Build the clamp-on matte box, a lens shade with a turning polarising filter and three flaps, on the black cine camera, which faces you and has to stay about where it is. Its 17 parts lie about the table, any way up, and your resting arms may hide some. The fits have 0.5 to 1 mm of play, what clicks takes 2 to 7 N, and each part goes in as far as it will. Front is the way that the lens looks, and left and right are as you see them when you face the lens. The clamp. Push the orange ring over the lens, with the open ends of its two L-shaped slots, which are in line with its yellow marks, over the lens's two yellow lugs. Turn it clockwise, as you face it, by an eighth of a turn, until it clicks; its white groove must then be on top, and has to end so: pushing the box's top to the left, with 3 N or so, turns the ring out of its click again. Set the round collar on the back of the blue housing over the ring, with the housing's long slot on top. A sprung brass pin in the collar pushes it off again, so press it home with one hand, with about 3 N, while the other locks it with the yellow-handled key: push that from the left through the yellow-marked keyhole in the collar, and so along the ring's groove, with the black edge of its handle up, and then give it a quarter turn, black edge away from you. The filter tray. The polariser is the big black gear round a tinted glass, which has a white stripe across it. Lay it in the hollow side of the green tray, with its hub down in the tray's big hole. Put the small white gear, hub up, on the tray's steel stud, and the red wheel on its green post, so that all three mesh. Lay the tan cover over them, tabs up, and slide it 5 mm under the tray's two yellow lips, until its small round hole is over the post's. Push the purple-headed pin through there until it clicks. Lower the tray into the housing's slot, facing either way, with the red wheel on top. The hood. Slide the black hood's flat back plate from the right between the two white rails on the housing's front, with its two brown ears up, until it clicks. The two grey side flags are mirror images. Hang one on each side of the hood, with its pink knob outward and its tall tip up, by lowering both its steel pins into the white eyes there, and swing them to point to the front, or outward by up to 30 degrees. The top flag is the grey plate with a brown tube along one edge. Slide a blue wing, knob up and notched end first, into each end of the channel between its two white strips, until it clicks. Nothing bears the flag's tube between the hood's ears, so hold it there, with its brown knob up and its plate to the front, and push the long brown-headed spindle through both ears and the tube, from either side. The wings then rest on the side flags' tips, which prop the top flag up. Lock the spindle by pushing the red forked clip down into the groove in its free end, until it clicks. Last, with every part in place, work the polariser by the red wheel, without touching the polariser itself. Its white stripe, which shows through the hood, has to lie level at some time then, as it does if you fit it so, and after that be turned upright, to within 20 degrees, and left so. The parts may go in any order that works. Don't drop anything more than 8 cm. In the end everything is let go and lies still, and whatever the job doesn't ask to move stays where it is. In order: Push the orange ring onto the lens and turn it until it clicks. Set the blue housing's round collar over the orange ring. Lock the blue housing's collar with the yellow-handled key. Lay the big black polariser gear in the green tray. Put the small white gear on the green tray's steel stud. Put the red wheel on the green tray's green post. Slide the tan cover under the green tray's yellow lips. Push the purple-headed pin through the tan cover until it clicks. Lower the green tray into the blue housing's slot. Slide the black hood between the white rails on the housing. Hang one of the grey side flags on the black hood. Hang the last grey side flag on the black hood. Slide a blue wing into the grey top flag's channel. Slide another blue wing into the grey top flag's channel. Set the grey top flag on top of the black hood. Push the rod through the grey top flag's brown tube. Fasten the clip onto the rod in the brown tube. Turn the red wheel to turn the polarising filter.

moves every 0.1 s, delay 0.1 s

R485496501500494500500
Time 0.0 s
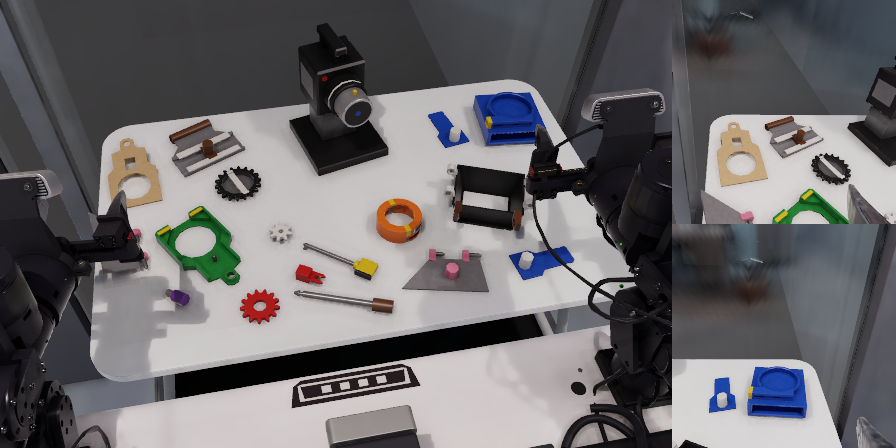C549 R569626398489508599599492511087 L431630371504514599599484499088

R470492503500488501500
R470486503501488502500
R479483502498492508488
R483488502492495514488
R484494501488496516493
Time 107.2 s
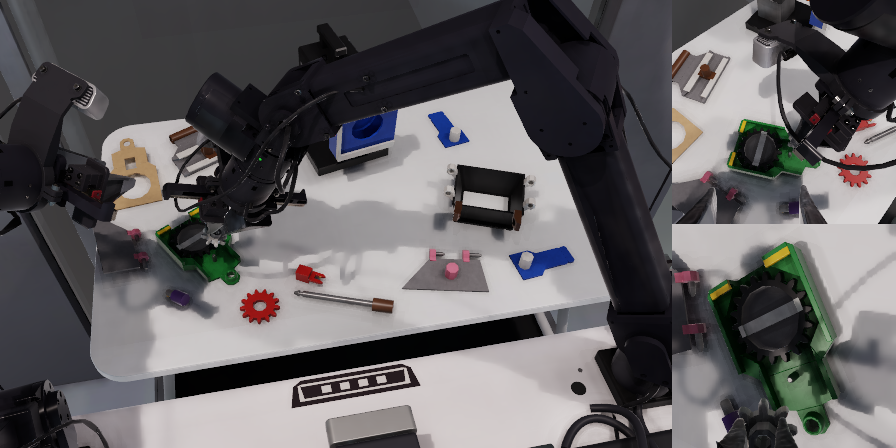C549 R460657383457589514588537530012 L442620371545562564582499443042

R502511502504499486490
R500510503504500486490
R499511502505500486490
R503509500503500489490
R505508501503500490490
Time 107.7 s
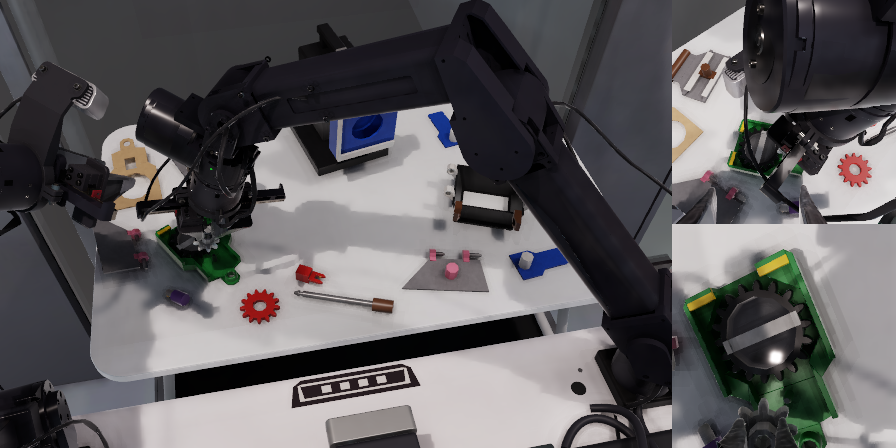C549 R457661383474595519593519533012 L442620371545562564582499443042

R504508503504500490490
R503510502504500489490
R504511500504499488490
R505509501503500490490
R506505501502500493490
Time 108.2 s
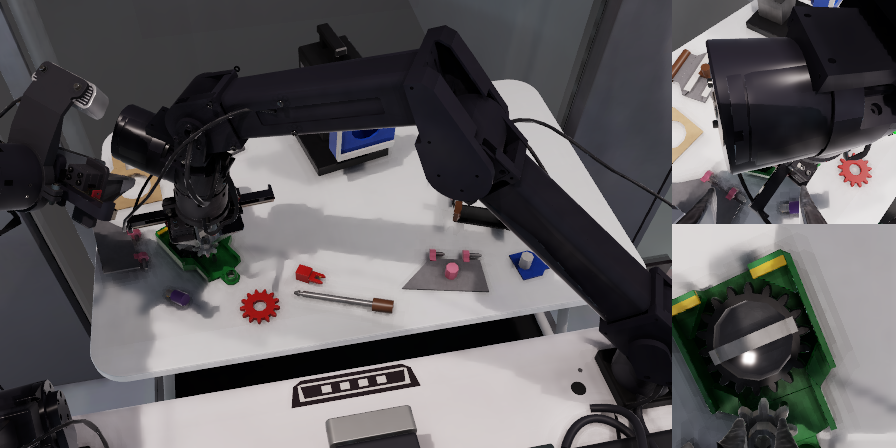C549 R456664384486596522594506534012 L442620371544562564582500443042

R506502501502500496490
R505502502502500498490
R504502501
R502499502
R502498501
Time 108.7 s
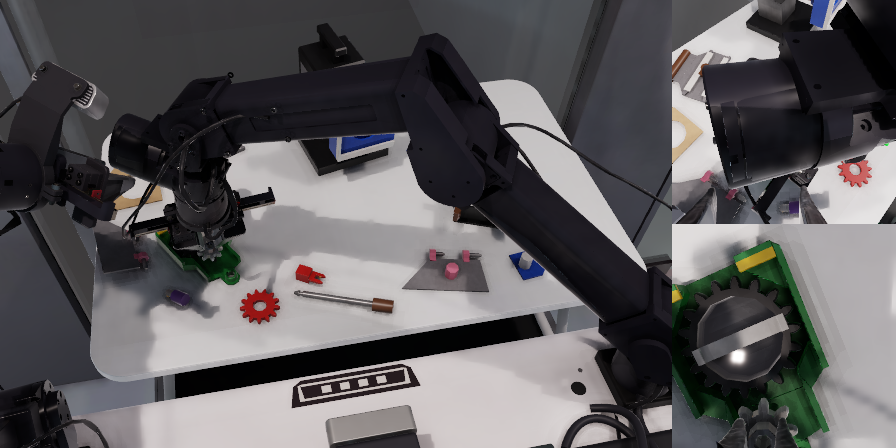C549 R457666384490597523594502534012 L442620371544562564582500443042

R502499500
R501499500
hold
hold
R501501500500501499490
hold
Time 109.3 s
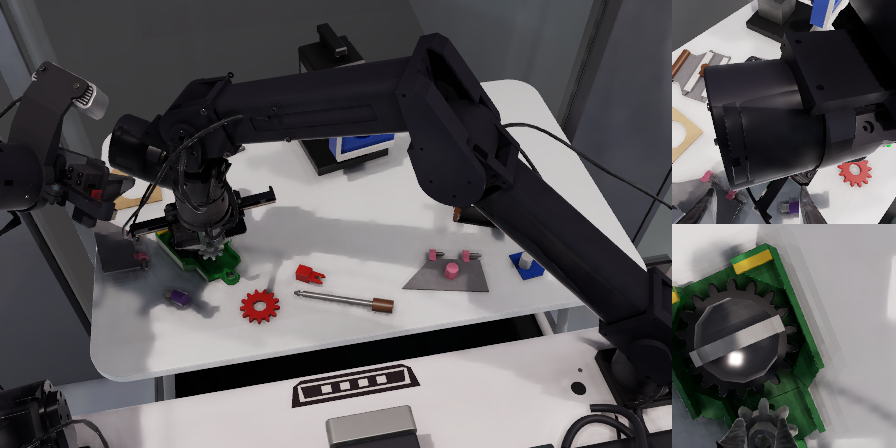C549 R458665384490597524594501534012 L442620371544562564582500443042

hold
R500503500
R500503500
R500504500
R501503499
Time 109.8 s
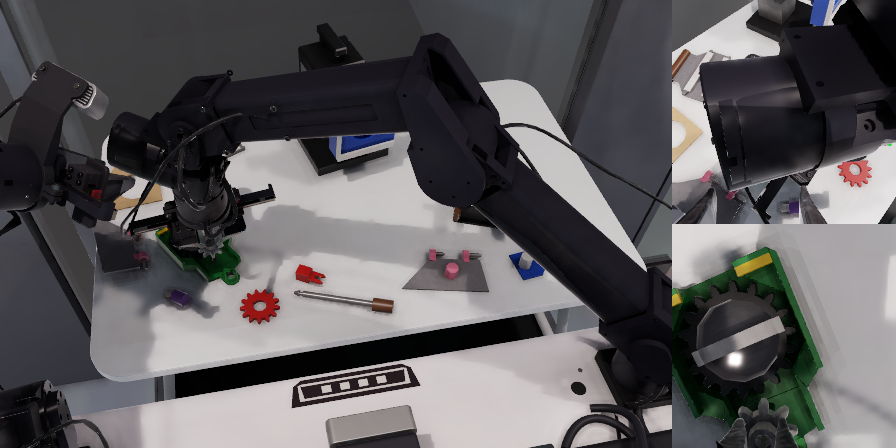C549 R458665384490597524594501534012 L442620371544562564582500443042

R500502500
hold
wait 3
R500500500501492501490
R500500500501485501490
R498497500501480501490 L496504504497505502500
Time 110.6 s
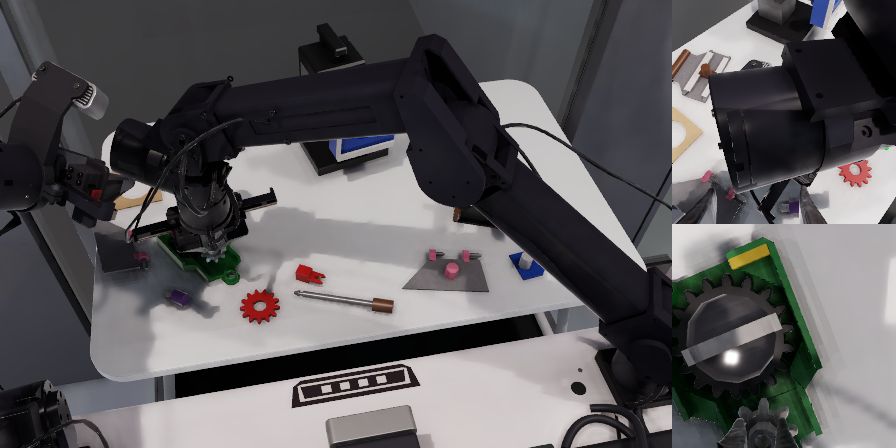C549 R459667384491597524592499538012 L442620371544562564582500443042

R496493501501479502490 L493508508495509505500
R497494501500480502490 L493510508494512507500
R497495501500482502490 L495507506496512506500
R496496500500485502490 L496506504497510505500
R496496500500488502490 L497505503497508504500
